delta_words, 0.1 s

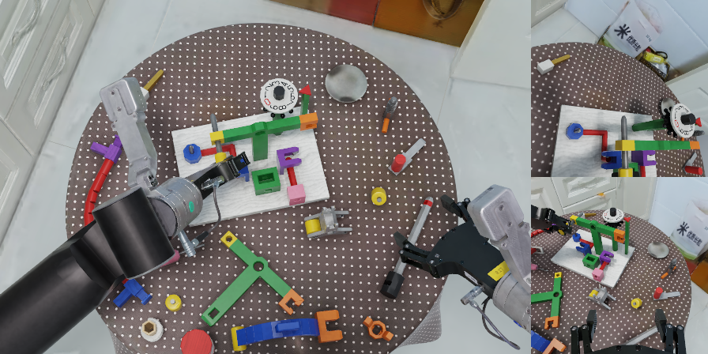R 200 881 236, -51 54 66, 79 0 61, 69. L -59 951 336, 31 76 57, 84 -50 21, 17. Camera 1075, 0 95 32, 100 0 0

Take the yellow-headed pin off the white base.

R right 0 L right 6 near 30 tipaway 0 close 17
